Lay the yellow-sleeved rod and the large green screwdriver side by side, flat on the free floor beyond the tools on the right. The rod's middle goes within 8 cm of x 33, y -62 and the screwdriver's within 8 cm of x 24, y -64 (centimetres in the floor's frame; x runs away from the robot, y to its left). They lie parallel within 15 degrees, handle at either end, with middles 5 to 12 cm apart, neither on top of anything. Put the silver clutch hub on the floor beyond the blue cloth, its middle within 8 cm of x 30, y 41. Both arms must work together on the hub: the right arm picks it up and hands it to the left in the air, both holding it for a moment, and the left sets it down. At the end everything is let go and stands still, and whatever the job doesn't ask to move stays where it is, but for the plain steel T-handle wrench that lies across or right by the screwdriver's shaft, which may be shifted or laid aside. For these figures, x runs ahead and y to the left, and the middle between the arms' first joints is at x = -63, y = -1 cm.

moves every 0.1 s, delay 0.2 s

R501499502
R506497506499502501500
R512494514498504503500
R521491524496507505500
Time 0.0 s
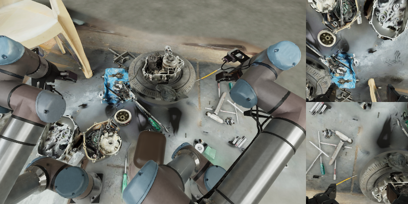C556 R588641375499587548400498501087 L407641372501589546400501500088

R530489535495510507500
R538489547493512508500
R546491560491515509500
R553496573490517510500
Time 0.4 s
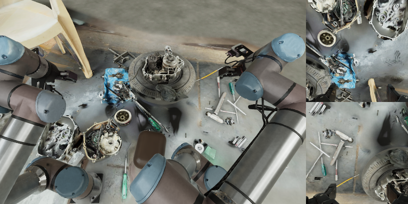C556 R593639380499589546400495507087 L407641372501589546400501500088

R558504585488520511500
R561515597487522511500
R562529607486523511500
R547527585489518508500
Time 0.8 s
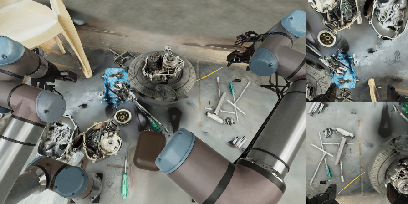C556 R604637396497592539403488521087 L407641372501589546400501500088

R545539591489519507500
R542553597488520506500
R542569609487522506500
R532559588489518504500
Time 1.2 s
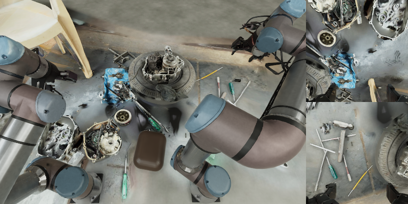C556 R617644419496595530409484539087 L407641372501589546400501500088

R529572592489519504500
R524585593489520503500
R517570573491516502500
R514584578490517502500
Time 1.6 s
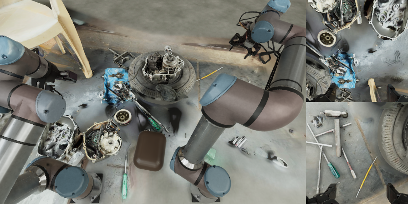C556 R626659442496598521418485555087 L407641372501589546400501500088

R509595578490517501500
R505608580489519501500
R502588562491515500500
R498592558492515499500
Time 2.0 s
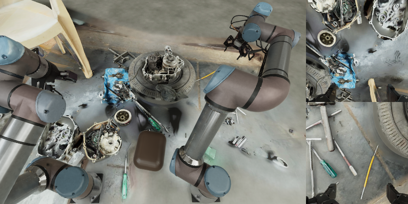C556 R629678461496599513427489567087 L407641372501589546400501500088

R495592552492514499500
R492593549492514499500
R491589543493513499500
R491577535494511499500
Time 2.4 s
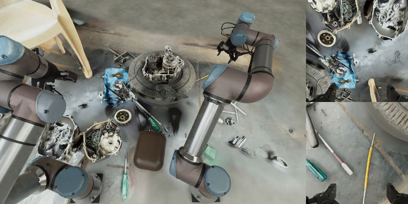C556 R629701476498600506436494577087 L407641372501589546400501500088

R492559524495508499500
R494539515497505499500
R496523509498503499500
R498512505
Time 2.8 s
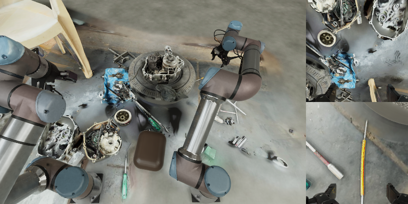C556 R627719485499600501444499583087 L407641372501589546400501500088

R499506503
R499504501
R499503500
R499502500
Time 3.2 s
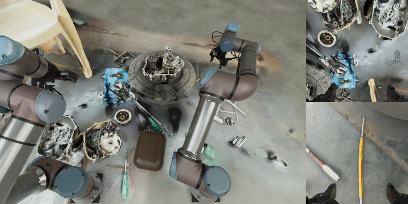C556 R627723486500600500445500584087 L407641372501589546400501500088

hold
hold
hold
hold
hold
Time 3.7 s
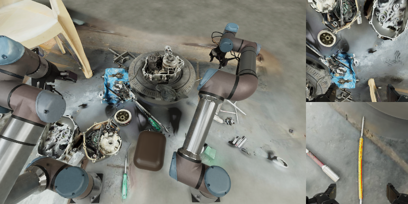C556 R626724487500600500445500584087 L407641372501589546400501500088

R501506500500499500477
R501511501500499500477
R501517501500499500477
R501521501
R501518501500499500486
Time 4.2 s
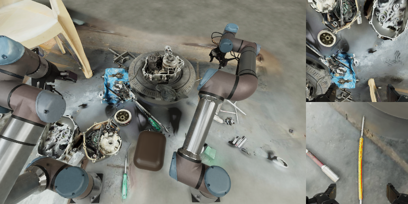C556 R626725487500600500445500584083 L407641372501589546400501500088

R501519501500499500465
R501519501500499500465
R501521501500499500465
R501523501
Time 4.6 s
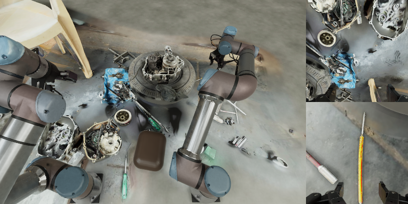C556 R626730487500600500445500583064 L407641372501589546400501500088

R501524501500500500474
R501525502500500500489
R501524502
R501524501
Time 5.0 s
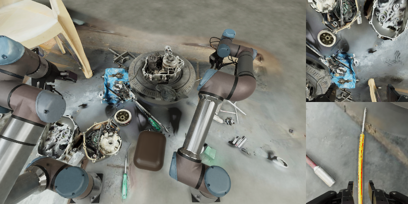C556 R627735487500600500444500583029 L407641372501589546400501500088

R501524501
R501523500
R500519500
R500515500
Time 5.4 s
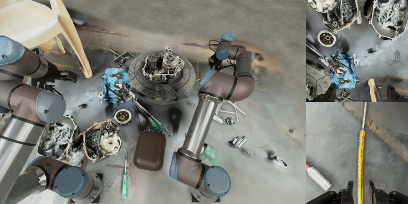C556 R627741487500600500444500583030 L407641372501589546400501500088

R500511500
R500509500
R500506500
R500504500
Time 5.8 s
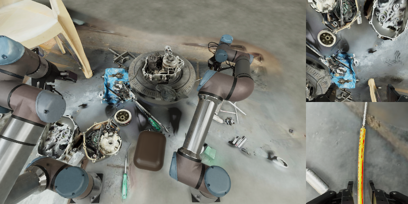C556 R627745487500600500444500583030 L407641372501589546400501500088

R500502500500499500470
R500501500500499500470
R500500500500499500470
hold
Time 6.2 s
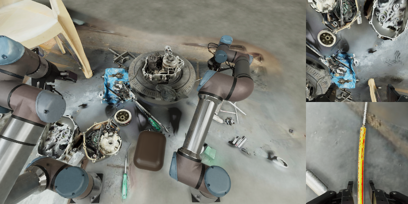C556 R627746487500600500444500583030 L407641372501589546400501500088

R500500500500500500479
R500500500500500500489
R500500500500500500489
R500500500500500500489
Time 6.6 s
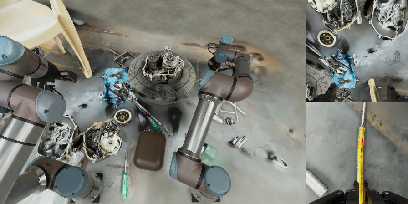C556 R627746488500600500443500582011 L407641372501589546400501500088

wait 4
R501487500
R501475500
R510455502
R519437504
R524433505
R528436505
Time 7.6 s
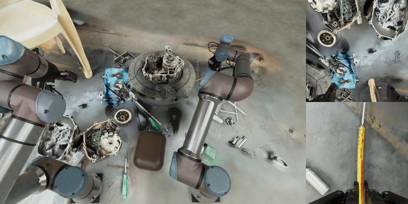C556 R627742487500600499443501582011 L407641372501589546400501500088

R521452504
R515468502
R509484501
R505491500
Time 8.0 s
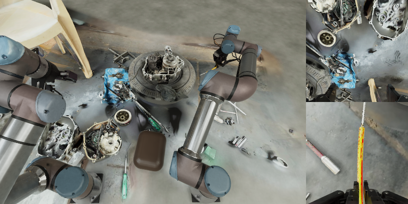C556 R632728489500600500443500582011 L407641372501589546400501500088

R503495500
R503497500
R502498500
hold
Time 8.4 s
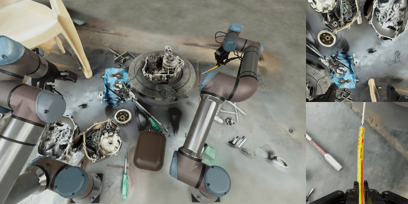C556 R634725489500600500443500582011 L407641372501589546400501500088

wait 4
R503502504502504501490
R506504509504508501490
R509506513505512501490
R511507516507515501490
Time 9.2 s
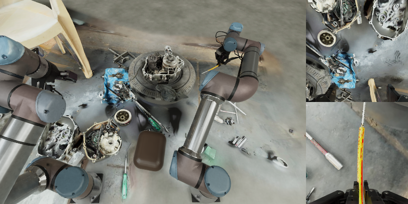C556 R634724489500600500444500583011 L407641372501589546400501500088

R512507519507516502490
R511505516506514501490
R511506517507514502490
R512506517507514501490
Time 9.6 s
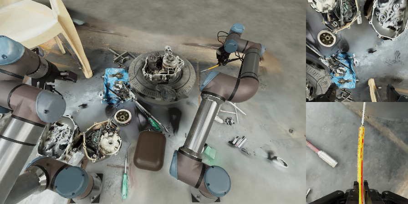C556 R637726493499600505454495588011 L407641372501589546400501500088

R512506519507515501490
R511505516506514501490
R511505517506514501490
R512506517507515502490
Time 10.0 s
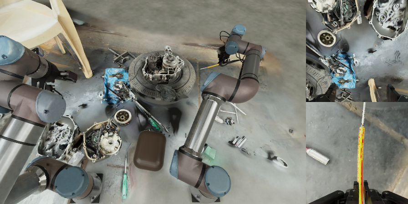C556 R639728497499599511464490593011 L407641372501589546400501500088

R513506519507516502490
R511506516507514502490
R512506517507514501490
R512506517507515501490
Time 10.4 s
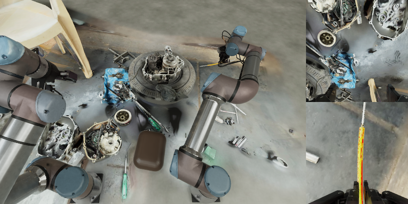C556 R642729501499599516476484596011 L407641372501589546400501500088

R513506518507516501490
R511505516506514501490
R511505517507514501490
R512506518507514502490
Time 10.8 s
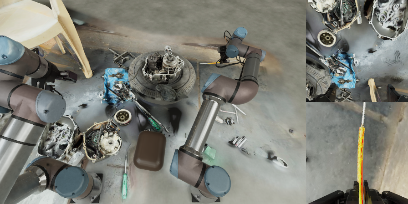C556 R645731505501598521488479597011 L407641372501589546400501500088

R513506519507515502490
R511505516506514502490
R510509515506512501490
R509512513505511501490
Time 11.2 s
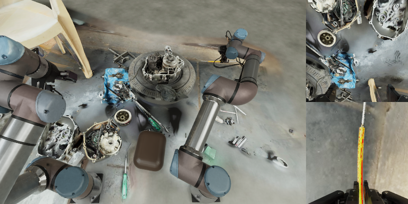C556 R648732509502596526500474596011 L407641372501589546400501500088

R508516512505510501490
R508518512505510501490
R507515510504508501490
R505517507503506501490
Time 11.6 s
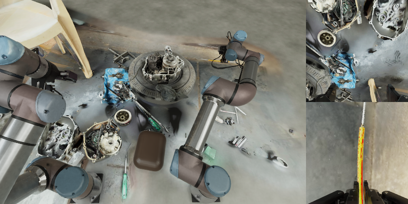C556 R650735512504595530509469595011 L407641372501589546400501500088

R503518504502504500490
R501519502
R500517501
R500515500
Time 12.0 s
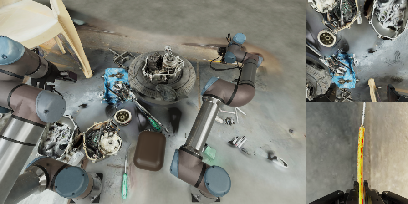C556 R651739514505594533515467593011 L407641372501589546400501500088

R499512500
R499510500
R499507500
R499505501
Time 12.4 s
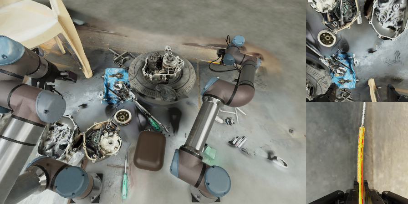C556 R651742514506594533516467593011 L407641372501589546400501500088

R499503501500500500514
R499502501500500500510
R499500501500500500510
R499500501500500500510
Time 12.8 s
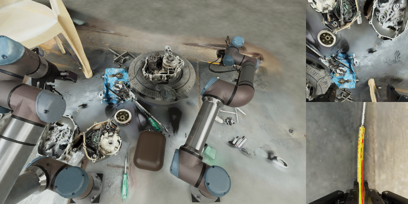C556 R651744514506594533516467593011 L407641372501589546400501500088

R499500500500500500509
hold
hold
hold
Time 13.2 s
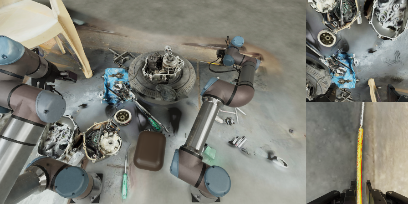C556 R652744514506594533516466593020 L407641372501589546400501500088

hold
hold
R500498501
R501497501
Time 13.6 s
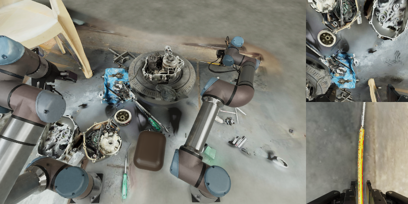C556 R651744514506594533516467593020 L407641372501589546400501500088

R501497501
R500489498
R499481494
R495469483
R491461472
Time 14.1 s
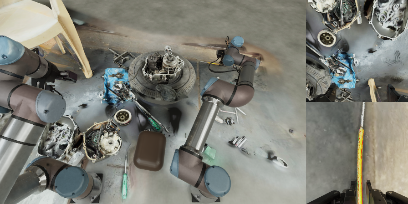C556 R651743514506594533516467593020 L407641372501589546400501500088

R488455462500500500507
R486452455500500500507
R486457457500500500509
R487463460500500500509
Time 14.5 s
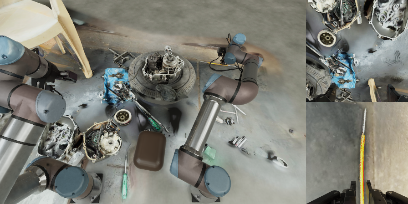C556 R649735509506594533516467593020 L407641372501589546400501500088

R491475471500500500505
R495485481
R498492489
R499497494
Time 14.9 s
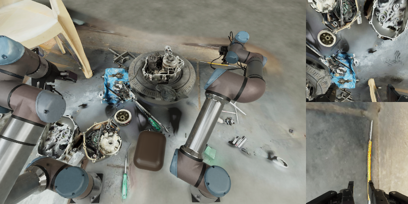C556 R646725500506594533516466593029 L407641372501589546400501500088

R500499497
hold
hold
hold
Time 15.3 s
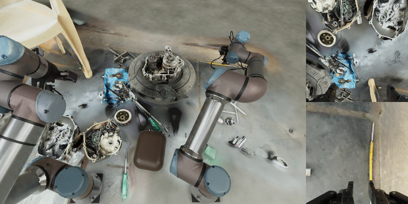C556 R645724498506594533516466593029 L407641372501589546400501500088

R502501498499499500500
R506501493498497499500
R511502485497493498500
R517503475495488496500
R523504464492483495500
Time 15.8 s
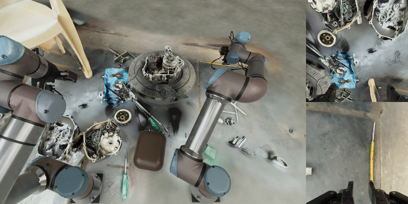C556 R646724497506594533515467593029 L407641372501589546400501500088

R529506453490478493500
R533506444489474493500
R535507435487470493500
R535507428487467493500
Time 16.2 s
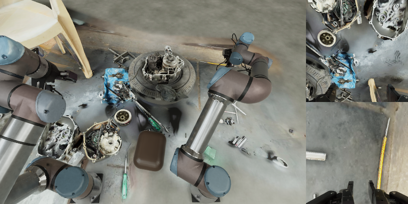C556 R651725490506596528501472596029 L407641372501589546400501500088

R534507423486465494500
R532507419486464495500
R529507417486463497500
R526507418486464498500
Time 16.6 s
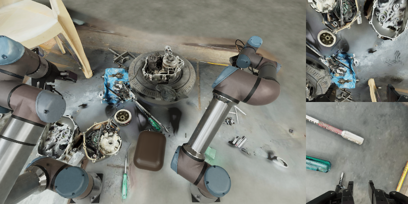C556 R660726473505598519474483595029 L407641372501589546400501500088

R522506420487465500500
R518506425488467501500
R514505432489470502500
R511504441491474502500
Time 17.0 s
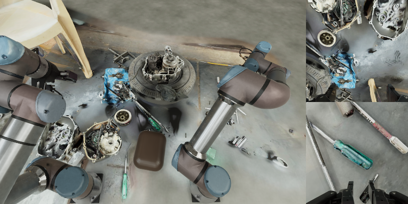C556 R667728454503599509447494584029 L407641372501589546400501500088

R508503451493478502500
R505502464495484502500
R503501477497490501500
R501501487498494501500
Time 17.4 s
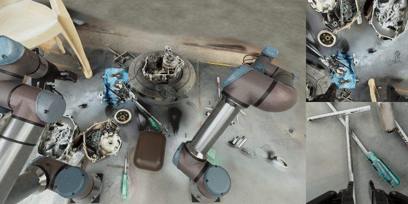C556 R670729439501600502429499570029 L407641372501589546400501500088

R500501493499497500500
R500501497
hold
hold
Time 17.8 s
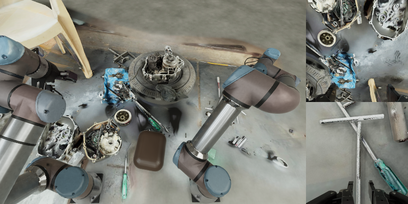C556 R671729435500600500424500565029 L407641372501589546400501500088

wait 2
R500506500
R499512499
R498517497
R498519497
